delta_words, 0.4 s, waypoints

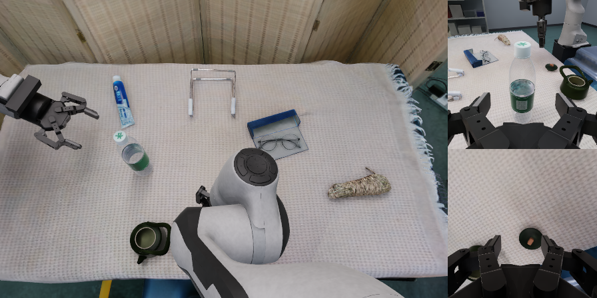R -21 726 143, -21 98 -3, 84 16 -51, 55. L -358 660 346, 88 38 -29, -32 0 -95, 85. Camera 858, 0 91 41, 100 0 0

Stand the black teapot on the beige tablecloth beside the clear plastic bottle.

R left 43 down 4 near 9 tipaway 2 ccw 4 open 1 L right 0 open 1
